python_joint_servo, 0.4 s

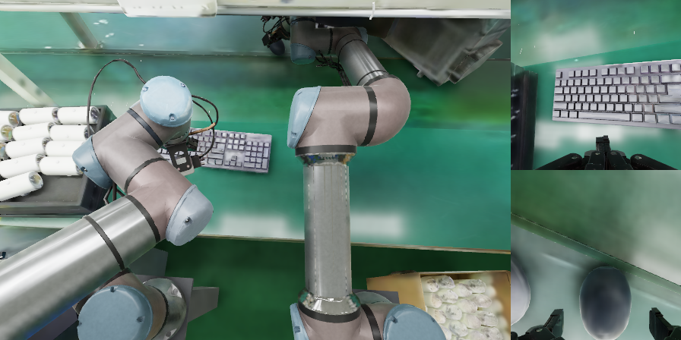R joints 93 -22 42 -140 -77 -19, 964 -16 35, 48 25 -84, -46 89 0, 88. L joints 51 -108 133 -114 -67 -215, 396 256 174, 23 33 -92, -2 -94 -34, 0. Camera 78 -1 768, 40 5 -91, 6 -100 -3
right.servo_j([1.631, -0.390, 0.741, -2.447, -1.349, -0.337])
right.gripper.move(0.088)
left.servo_j([0.893, -1.885, 2.324, -1.990, -1.163, -3.747])
left.gripper.move(0.000)

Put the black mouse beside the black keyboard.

right.servo_j([1.633, -0.335, 0.683, -2.449, -1.348, -0.338])
right.gripper.move(0.048)
